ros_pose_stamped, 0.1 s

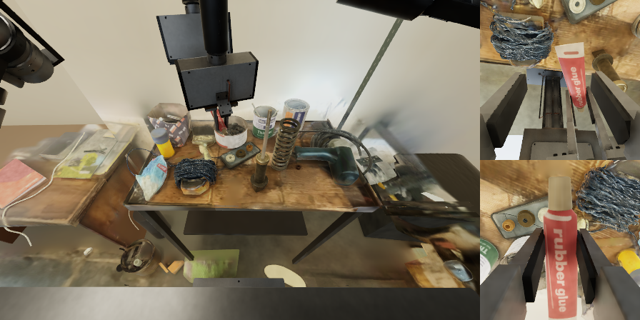R 511 47 234, 14 4 -99, -35 94 -1, 18. L 577 87 287, -26 -7 -96, 16 -99 3, 44. Base. Head 0 48. Camera 144 -2 496, 67 0 -74, 0 -100 0
right_pose: {position: {x: 0.5112, y: 0.0472, z: 0.2344}, orientation: {x: -0.176, y: 0.982, z: 0.009, w: 0.071}}
right_gripper: {position: 0.0181}
left_pose: {position: {x: 0.5768, y: 0.0868, z: 0.2873}, orientation: {x: 0.988, y: 0.078, z: -0.134, w: 0.024}}
left_gripper: {position: 0.0435}
base: {forward: 0.0000, left: 0.0000, turn_left: 0.000}
head: {pan: 0.000, tilt: 0.838}

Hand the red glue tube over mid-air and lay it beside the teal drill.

right_pose: {position: {x: 0.5165, y: 0.0306, z: 0.2437}, orientation: {x: -0.143, y: 0.988, z: 0.007, w: 0.058}}
right_gripper: {position: 0.0041}
left_pose: {position: {x: 0.5893, y: 0.1247, z: 0.2985}, orientation: {x: 0.995, y: 0.035, z: -0.080, w: 0.046}}
left_gripper: {position: 0.0439}
base: {forward: 0.0000, left: 0.0000, turn_left: -0.001}
head: {pan: 0.000, tilt: 0.837}
